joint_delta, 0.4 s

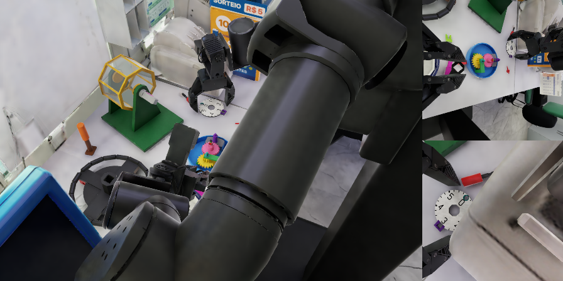R joints -9 -24 32 -89 -109 13 -77, 341 -171 -6, 1 0 -100, -74 -67 -1, 99. L joints -27 77 -77 -114 21 -3 -27, 221 152 111, 1 -71 -71, -100 -1 0, 26. Camera -21 596 847, 27 -58 -77, -90 -43 0

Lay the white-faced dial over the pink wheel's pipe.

R499504502509503502506499 L500500500500500500500489
